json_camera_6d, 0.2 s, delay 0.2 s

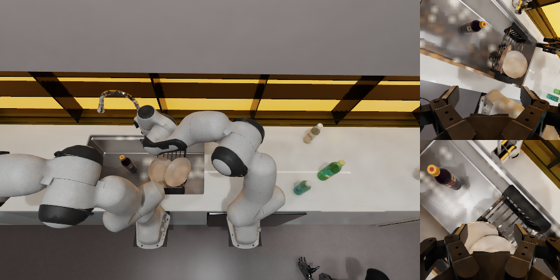R -320 -1 1151, -16 36 92, 70 -62 36, 66. L -695 152 873, 54 15 83, 71 -60 -36, 85. Camera 1195, 2 -49 -87
{"right": {"position": [-0.320, -0.001, 1.151], "rotation": [-0.698, -0.701, 0.146, 0.697, -0.618, 0.363], "gripper": 0.066}, "left": {"position": [-0.695, 0.152, 0.873], "rotation": [-0.441, -0.786, 0.433, 0.715, -0.600, -0.360], "gripper": 0.085}}

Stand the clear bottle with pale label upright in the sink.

{"right": {"position": [-0.200, -0.023, 1.131], "rotation": [-0.452, -0.861, 0.235, 0.885, -0.398, 0.244], "gripper": 0.076}, "left": {"position": [-0.695, 0.152, 0.873], "rotation": [-0.441, -0.786, 0.433, 0.716, -0.599, -0.359], "gripper": 0.085}}
